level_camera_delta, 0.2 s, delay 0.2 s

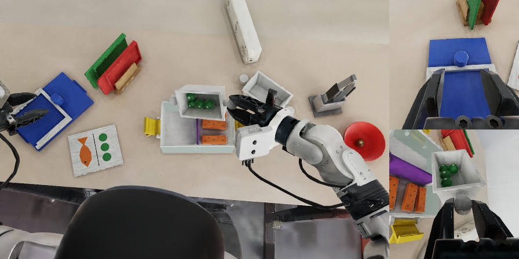R 72 554 224, -69 43 58, -2 -82 57, 20. L -334 629 255, 60 59 55, 68 0 -73, 41. Camera 682, 0 95 30, 100 0 0

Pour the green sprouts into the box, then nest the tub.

R492493484536500482480 L500500500500500500501
